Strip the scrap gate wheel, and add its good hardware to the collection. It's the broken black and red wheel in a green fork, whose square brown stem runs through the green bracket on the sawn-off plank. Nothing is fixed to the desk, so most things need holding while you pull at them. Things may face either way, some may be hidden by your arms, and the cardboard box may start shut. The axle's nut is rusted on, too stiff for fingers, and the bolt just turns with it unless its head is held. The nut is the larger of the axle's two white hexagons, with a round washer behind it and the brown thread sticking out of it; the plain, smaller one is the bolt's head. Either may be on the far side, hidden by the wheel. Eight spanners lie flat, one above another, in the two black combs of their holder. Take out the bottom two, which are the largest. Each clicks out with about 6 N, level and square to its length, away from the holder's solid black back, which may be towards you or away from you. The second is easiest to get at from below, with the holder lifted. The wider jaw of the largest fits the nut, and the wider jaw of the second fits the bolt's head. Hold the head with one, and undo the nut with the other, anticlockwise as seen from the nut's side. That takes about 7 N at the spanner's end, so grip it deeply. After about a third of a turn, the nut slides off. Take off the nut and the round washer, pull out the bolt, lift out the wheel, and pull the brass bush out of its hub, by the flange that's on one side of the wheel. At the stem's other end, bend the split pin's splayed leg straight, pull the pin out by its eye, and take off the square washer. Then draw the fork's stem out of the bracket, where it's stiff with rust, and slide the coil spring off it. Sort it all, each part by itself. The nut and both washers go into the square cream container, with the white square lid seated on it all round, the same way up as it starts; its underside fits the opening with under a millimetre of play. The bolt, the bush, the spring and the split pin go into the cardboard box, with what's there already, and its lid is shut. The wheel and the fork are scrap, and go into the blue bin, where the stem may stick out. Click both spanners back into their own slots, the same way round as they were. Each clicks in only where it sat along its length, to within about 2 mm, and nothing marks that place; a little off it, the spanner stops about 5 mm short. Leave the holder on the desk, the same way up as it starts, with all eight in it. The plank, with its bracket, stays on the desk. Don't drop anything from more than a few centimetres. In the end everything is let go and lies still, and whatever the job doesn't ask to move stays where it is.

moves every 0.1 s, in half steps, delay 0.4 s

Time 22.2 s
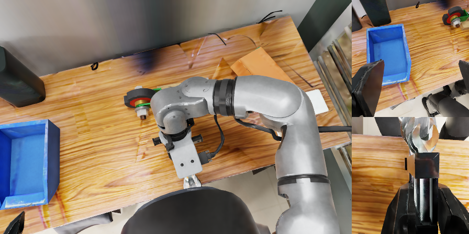C572 R505659275515594468407503464020e540603288 L431615250512559580599494489080e443612186

R490494497498494501490
R488492499
R487488501
R487488501
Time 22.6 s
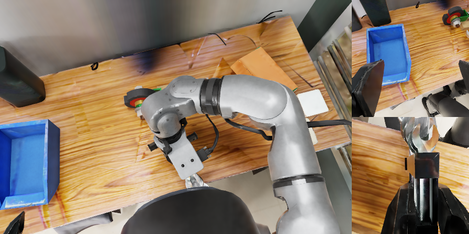C572 R504659275520594472414503448020e535602288 L431615250512559580599494489080e443612186

R488488499
R487488501
R489488501
R487488501
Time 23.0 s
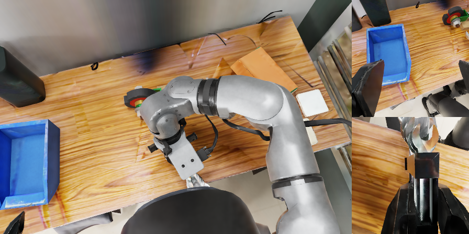C572 R505660275521594472415503447020e534602288 L431615250512559580599494489080e443612186

R487492501
R487496501
R487500501
R489502501
R490504499e490486499
R490504499e488484499
R491504502501500504490
R489500501
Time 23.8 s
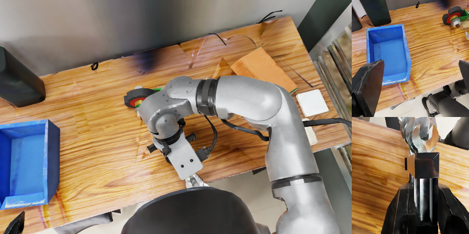C572 R504660275521594472415503447020e534602288 L431615250512559580599494489080e443612186

R489500503
R491502502
R491504502
R491504502
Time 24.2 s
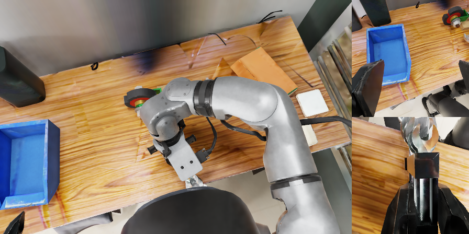C572 R504662274520594471415502447020e533602288 L431615250512559580599494489080e443612186

R489504501
R489504501
R489504501
R491504502
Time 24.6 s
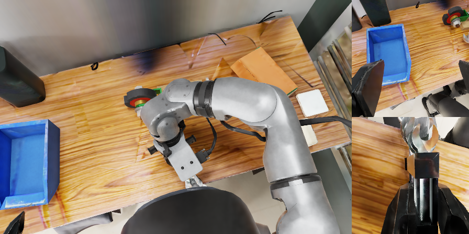C572 R504664274520594472415502447020e532602287 L431615250512559580599494489080e443612186

R491504502
R489504501
R489508501
R500500500500500500490
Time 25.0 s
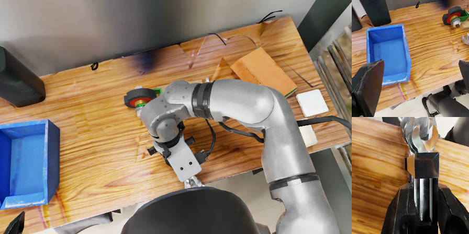C572 R504666274520594472415502447020e532604287 L431615250512559580599494489080e443612186

hold
hold
hold
hold
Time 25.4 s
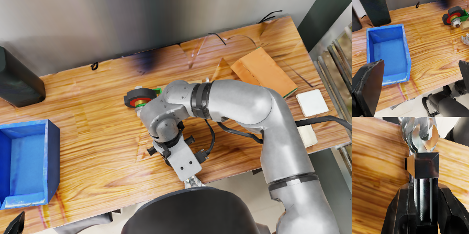C572 R503666275520594472416501445020e532604287 L431615250512559580599494489080e443612186

R498500501500500500529
R498498501500500500529
R498498499500500500524
R498498499500500500506
hold
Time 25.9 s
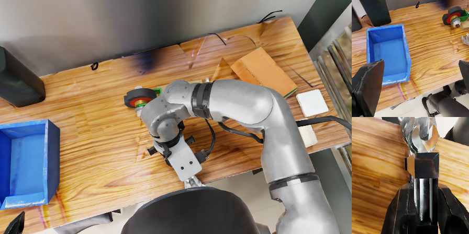C572 R504666275519594472416501446022e532604287 L431615250512559580599494489080e443612186

R496496499
R496496499
R496496499
R496496499
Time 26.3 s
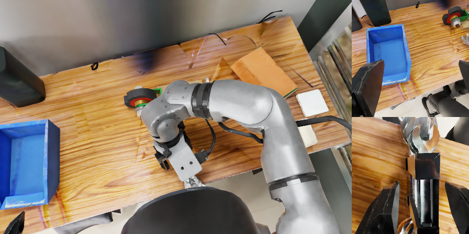C572 R504666275520594472416502446048e532604287 L431615250512559580599494489080e443612186

R496496499
R496496499
R496496499
R496496499
R496496499
R496496499
R496496499
R496496499
R496496499
R496496499
R496496499
R496498499
R498498499
hold
Le500500500
L501500504502502501500e498502501
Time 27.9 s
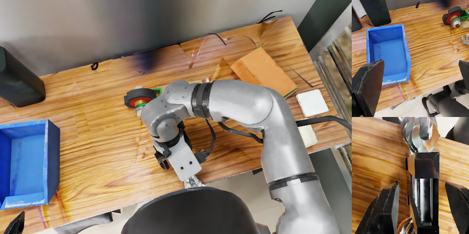C572 R504666275520594472416502447048e532604287 L431615250512559580599494489080e443612186

L501500511502506501500e497504505
L504502518504508501500e494506509
L504502522505510503500e491508512
L507502527507514504500e490510516
L510502534507518506500e487508519
L512502539507520506500e484508523
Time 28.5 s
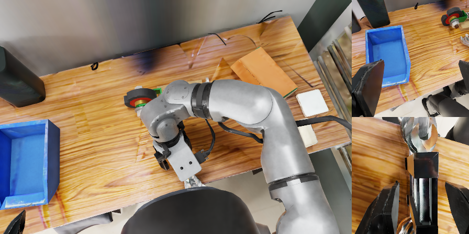C572 R503666275520594472416502446048e532604287 L431615251513559580599495487080e442613186

L516502541507522506500e483508526
L517500544508524508500e482508528
L522502547510528511500e483508531
L526500550511530513500e483508533
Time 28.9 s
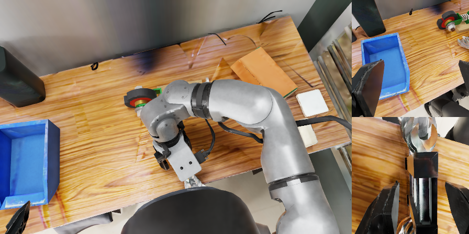C572 R503666275519594472416501446048e532604287 L433615256519555581598497479080e441615189

L532500552511532513500e482506537
L536500553510534515500e481502539
L540500552510534517500e481500539
L545500549511536520500e483498541
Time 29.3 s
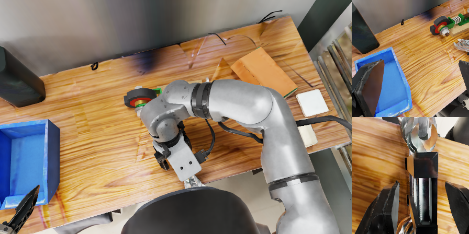C572 R503666275520594472416501446048e532604287 L436615264528551581594504465080e438616194

L549498548513538522500e483496541
L552500545512538524500e485492541
L553500543511540528500e485488541
L554504537511540530500e487486542
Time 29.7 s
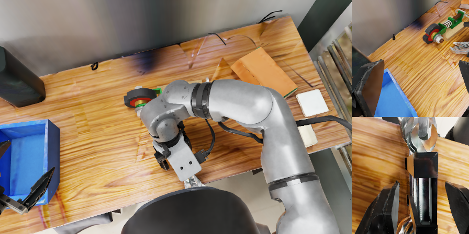C572 R503666275519594472416501446048e532604287 L443614273540548578584515448080e434617201

L555506533510540532500e489482541
L555510527510540532500e490482537
L554510523510540534500e491478535
L549514519512538534500e494476531
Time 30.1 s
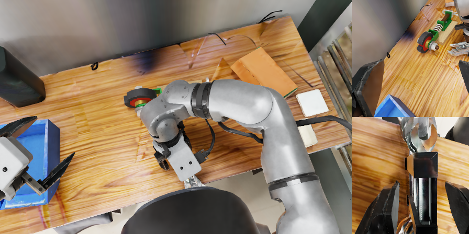C572 R503666275519594472416501446048e532604287 L452613281551549571567530432080e432616208

L546518514509538536500e494474529
L541520509509536536500e495474526
L536520505509536536500e498472524
L529526500507534535500e499472518
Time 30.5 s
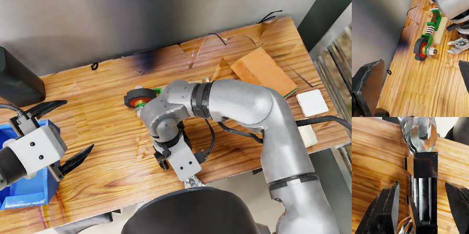C572 R503666275519594472416501446048e532604287 L462614286557554562542545421080e430613215

L522526496507534535500e500470515
L517528492505532535500e501470513
L511528490503532534500e501470511
L506530487501530533500e502472509
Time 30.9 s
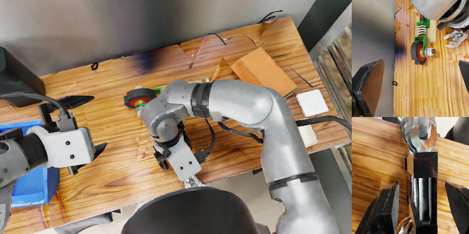C572 R503666275519594472416501446048e532604287 L469618287557563553514556418080e429608219

L498532483502528532500e501474502
L493532481500526529500e502476499
L491526481501524527500e502478499
L489524480500522525500e502480499
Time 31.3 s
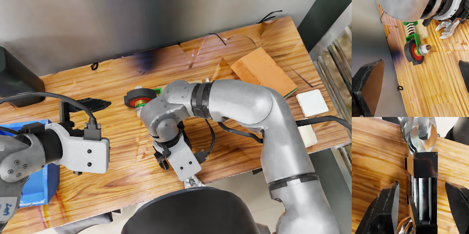C572 R503666275519594472416501446048e532604287 L472622286553573544486559420080e429603221

L485526479498520524500e503482497
L483522479498518522500e503482495
L483522479497518520500e503484495
L483520477495516517500e502486492
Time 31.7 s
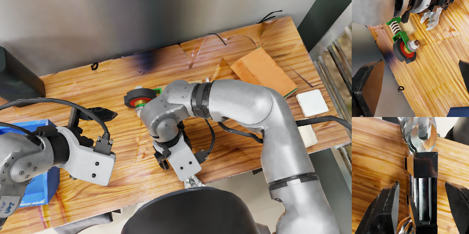C572 R503666275519594472416501446048e532604287 L472628282545581537464554424080e430599222

L485518479496514515500e502488492
L483516479496512514500e503490490
L486514482497512510500e502492492
L488510484498510508500e502494492
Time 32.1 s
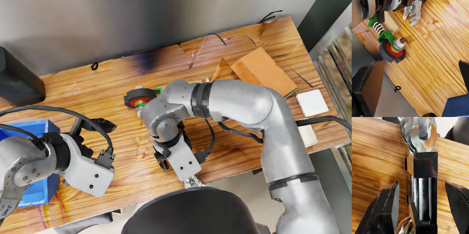C572 R503666275519594472416501446048e532604287 L469632279538587531449547428080e430596221

L489506489498508506500e502494494
L492502492500506506500e501496496
L495500495501504504500e501496496
L497498497e501498498
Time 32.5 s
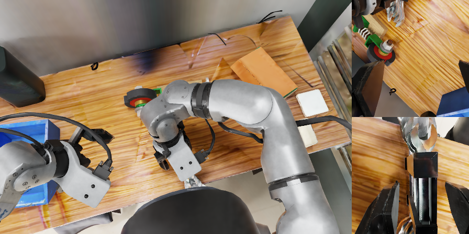C572 R503666275519594472416501446048e532604287 L466636275533591525440541431080e431595219

L500494500e500498500
L501492502
L503492503
L503492505
